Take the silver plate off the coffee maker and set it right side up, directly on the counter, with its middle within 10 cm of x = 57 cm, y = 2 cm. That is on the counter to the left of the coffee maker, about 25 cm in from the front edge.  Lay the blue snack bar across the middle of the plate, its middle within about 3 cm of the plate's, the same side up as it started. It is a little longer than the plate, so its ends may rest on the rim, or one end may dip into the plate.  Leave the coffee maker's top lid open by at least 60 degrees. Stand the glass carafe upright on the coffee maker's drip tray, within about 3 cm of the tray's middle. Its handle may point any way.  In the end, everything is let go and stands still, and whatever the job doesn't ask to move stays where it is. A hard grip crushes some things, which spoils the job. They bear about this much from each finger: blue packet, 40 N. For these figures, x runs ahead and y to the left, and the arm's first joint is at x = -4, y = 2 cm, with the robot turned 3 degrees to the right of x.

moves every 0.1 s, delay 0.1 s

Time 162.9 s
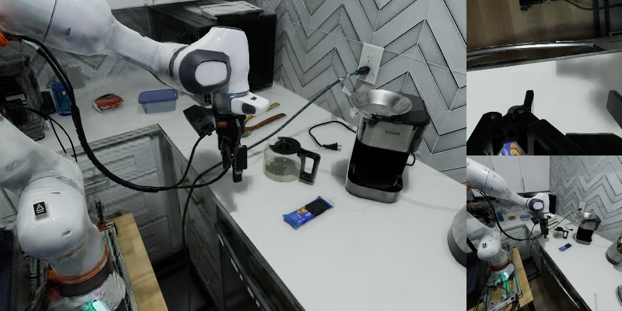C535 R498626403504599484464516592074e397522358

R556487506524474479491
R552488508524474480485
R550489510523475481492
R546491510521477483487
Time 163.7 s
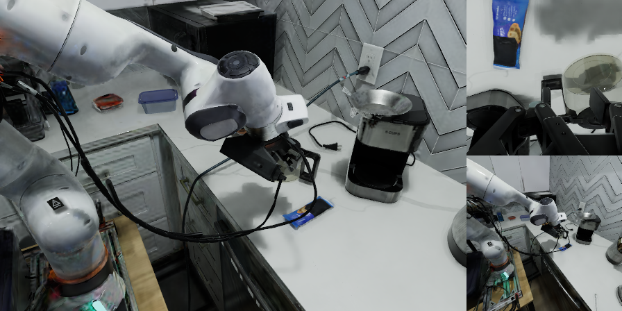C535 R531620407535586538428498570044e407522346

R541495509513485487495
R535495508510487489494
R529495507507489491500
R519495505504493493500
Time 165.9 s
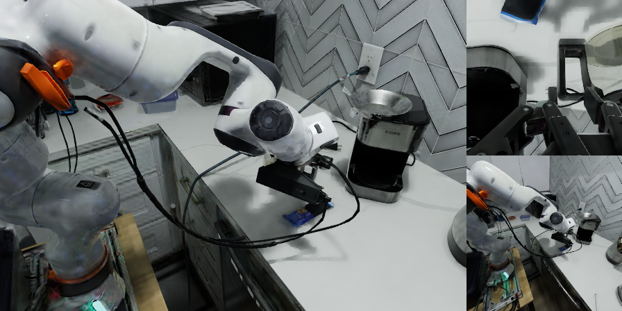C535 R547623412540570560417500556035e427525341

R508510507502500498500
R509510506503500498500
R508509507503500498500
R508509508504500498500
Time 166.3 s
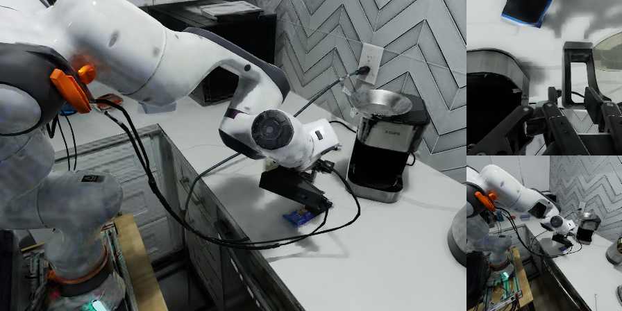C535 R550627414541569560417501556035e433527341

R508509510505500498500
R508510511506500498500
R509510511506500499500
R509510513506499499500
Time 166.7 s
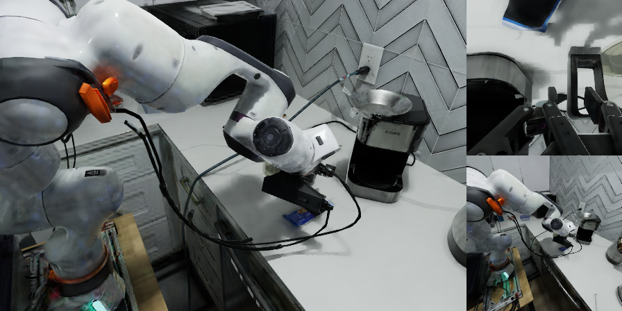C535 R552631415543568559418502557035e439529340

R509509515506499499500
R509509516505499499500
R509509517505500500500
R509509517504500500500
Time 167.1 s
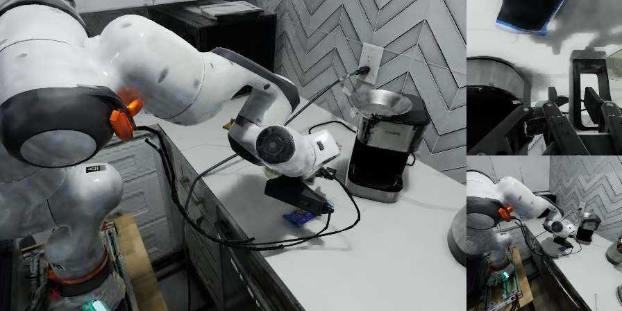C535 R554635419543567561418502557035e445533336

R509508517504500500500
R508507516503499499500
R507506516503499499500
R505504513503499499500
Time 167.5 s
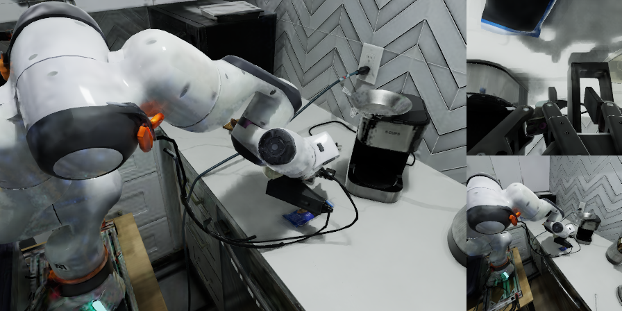C535 R555639423543566561418501557035e451537336

R504503511503500499500
R504501507503500500500
R504499505503500500500
R504498504503499500500
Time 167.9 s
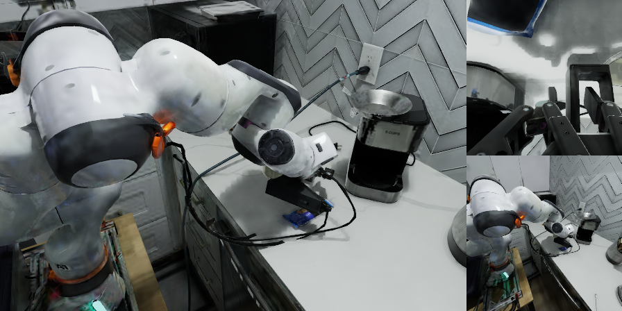C535 R555640425543566561418501557035e454539335

R503497504
R503497504
R503497504
R503498503
R502498503
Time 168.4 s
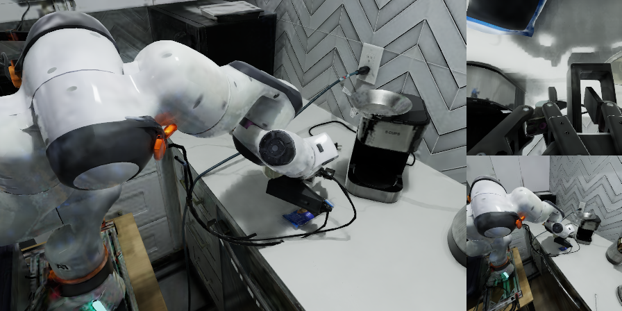C535 R556640425543565562418500557035e454539334

R501499502
hold
hold
hold
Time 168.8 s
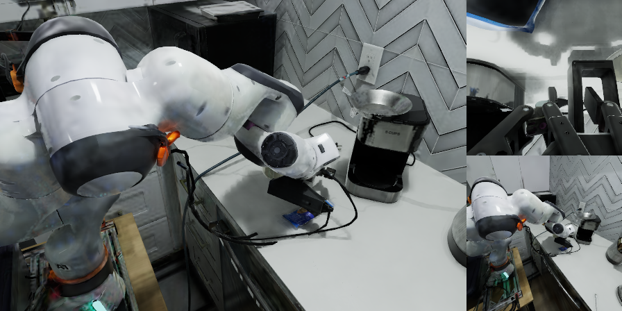C535 R556640426543564563418499557035e455541333

hold
hold
hold
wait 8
R499500500499500500465
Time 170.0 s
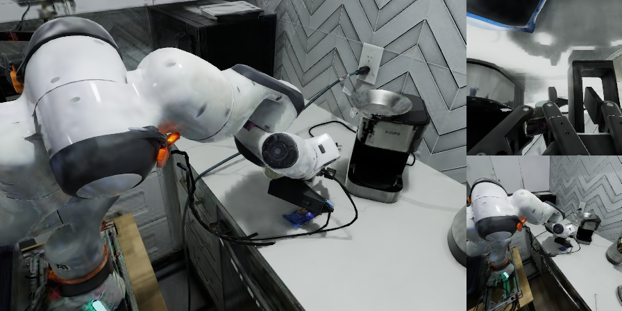C535 R556640426543564564418499557035e455541333

R499500500499500500465
R499500500499500500467
R499500500500501500477
R499501499500501500486
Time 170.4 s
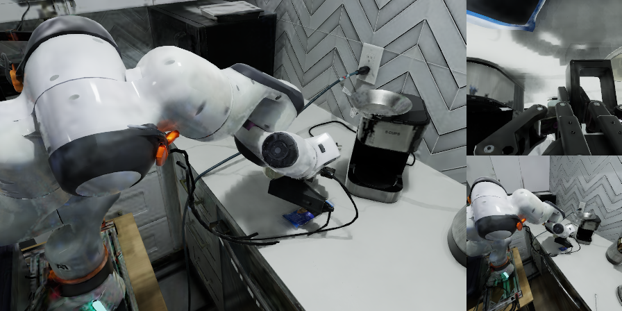C535 R556639426543564563417500556013e455540333

R499501499500501500490
R499501499500501500490
R499501499500501500490
hold
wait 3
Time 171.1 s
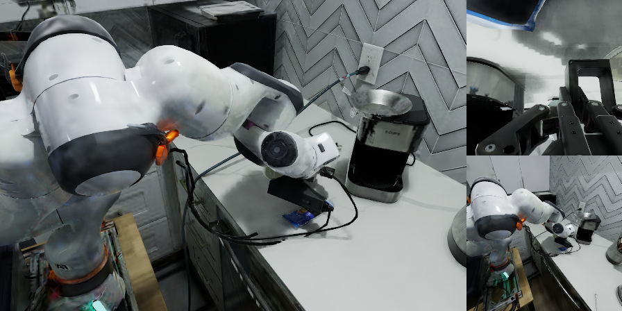C535 R556639426543564563417500557011e455540333

hold
hold
hold
hold
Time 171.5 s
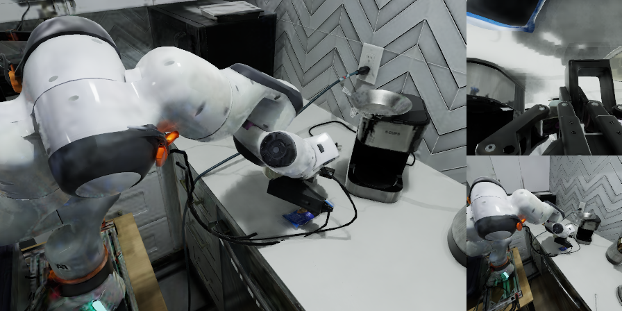C535 R556639426544564563418500557011e455541333

hold
hold
R499489499
R499477497
R498468487
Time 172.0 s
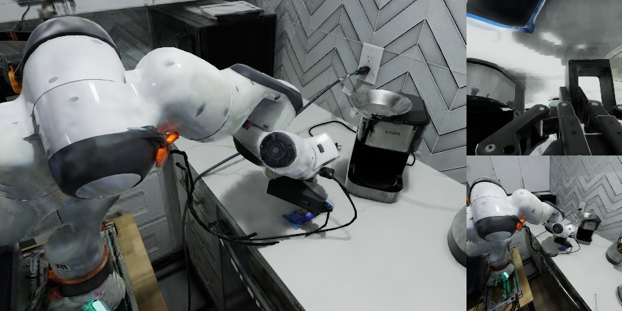C535 R556639425544564563418500557011e454540332

R498462478501500501490
R495464463501501502490
R493469451501502503490
R491477450501502504490
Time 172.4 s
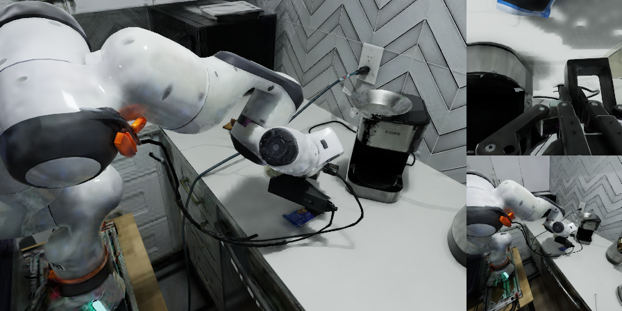C535 R556630417545562564418500557011e445535331

R491483454502502504490
R492487469502501504490
R493489483502500504490
R496491496502500504490
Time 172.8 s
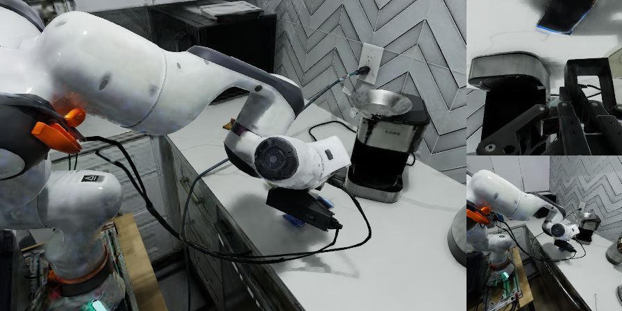C535 R554626401546562563420500560011e433531329

R497493504502499504490
R499494508502499503490
R500495508502499503490
R500494507502499503490
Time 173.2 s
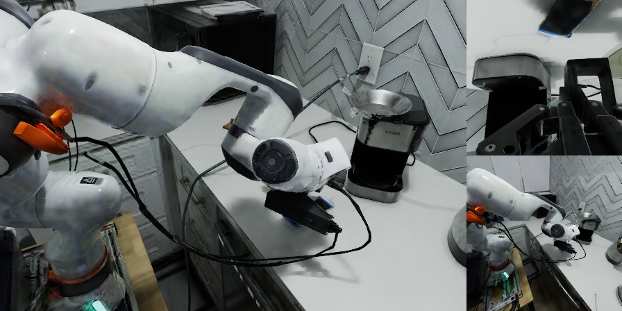C535 R553625400546563563420499560011e431530329

R501494507502500503490
R502494505502500502490
R503494503
R504495501
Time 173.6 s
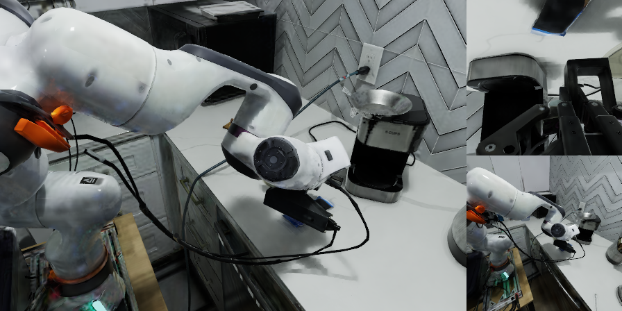C535 R552625401544563564419497559011e430530329

R503497500
R501498499
R500500499
hold
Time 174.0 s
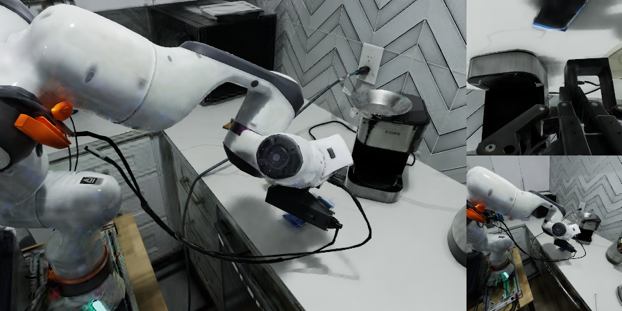C535 R553624402544562564420496559011e430530330

hold
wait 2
R512501488500507500490
R526501476500514500490
R538501464500520500490
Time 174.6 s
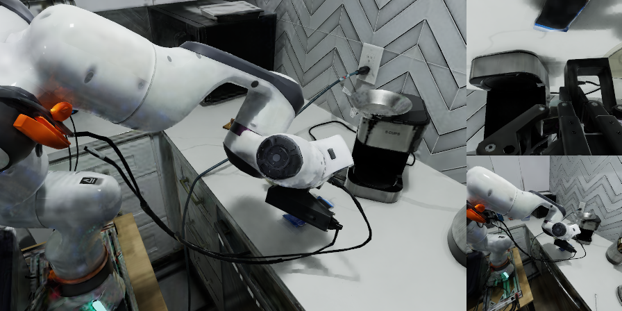C535 R554624400546563563421496561011e431530330

R545500460500523500490
R547500461500524500490
R548499461500525500490
R548499462500525500490
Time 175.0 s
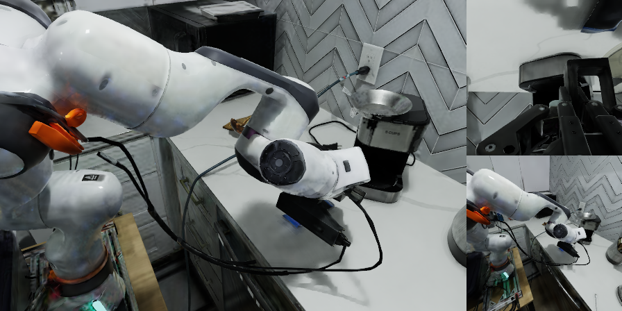C535 R566624388558563552436495576011e435531330

R547499461500526499490
R547499465500525499490
R547499470500523499490
R547499484500520499490
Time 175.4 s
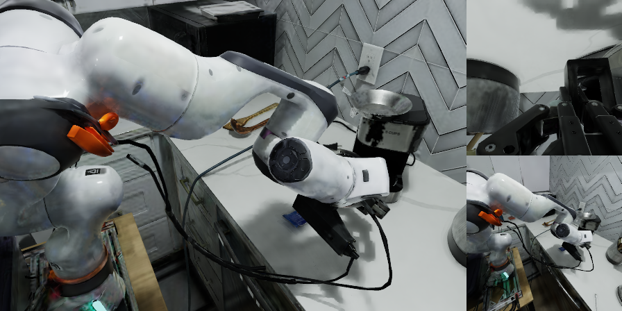C535 R578625376568563537456495589011e443534333

R547498495500518499490
R546496509499516498490
R545492518498514498490
R539489524498511497490
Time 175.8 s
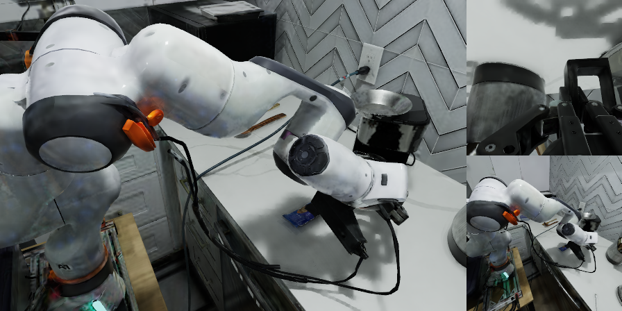C535 R591628375572564527470493595011e453537341

R534485525497509497490
R525486525497507497490
R520486524497505497490
R514489521497503497490
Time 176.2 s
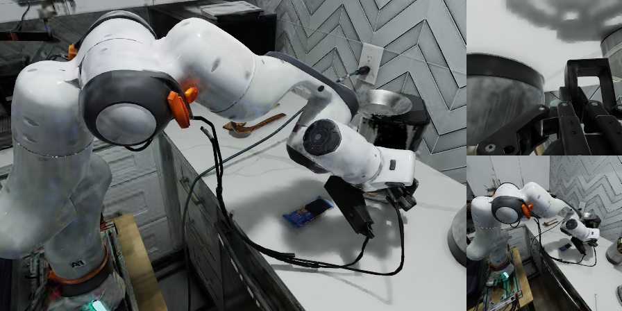C535 R600628384574564522477493597011e460539355

R511491519498501498490
R507494511498501498490
R505497505
R504499500498501498490
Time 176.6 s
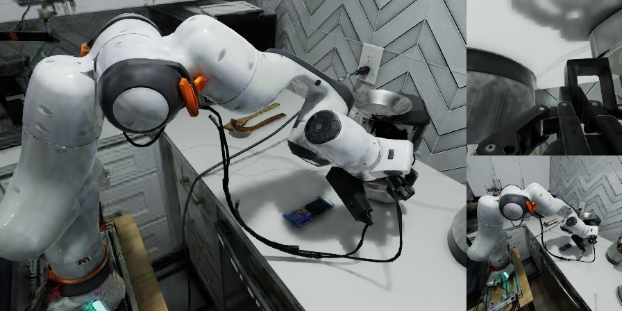C535 R602628391574564521478494597011e462540362

R504501497498501498490
R504500497498501498490
R503500496497501498490
R503500496497501498522
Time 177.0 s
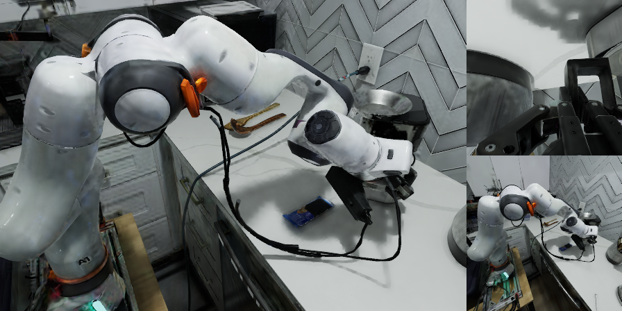C535 R602628392574564521478493597011e462540362

R503500496497501498522
R503500496497501498522
R503499496497501497514
R503497496497501497505
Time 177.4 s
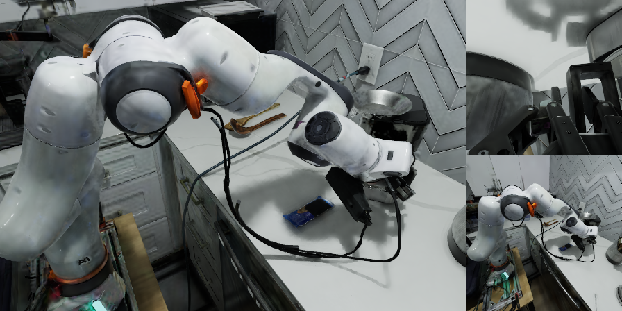C535 R603629391574564521478493597030e463541362

R503496498498500498500
R502497498
R501497498
hold
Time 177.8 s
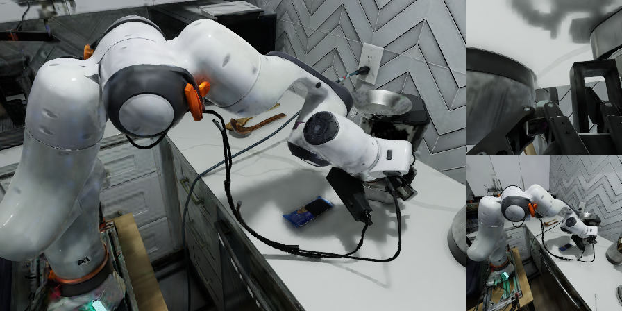C535 R603628391575563519479495598033e463541361

hold
hold
hold
hold
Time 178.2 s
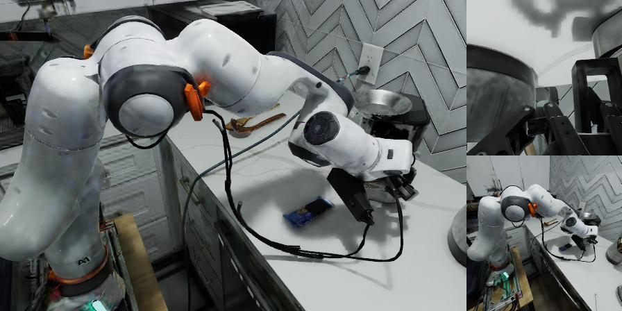C535 R604628390576563519479496598033e463541361

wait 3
R490493497
R481486495
R473479492
R465474491
R458472489497499501500
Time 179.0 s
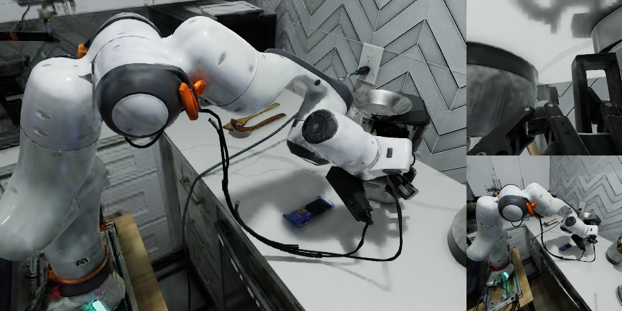C535 R602625389576562520479495598033e461539360

R453471487496498501500
R441469482487491501500
R431467478478484502500
R426464480472480503500
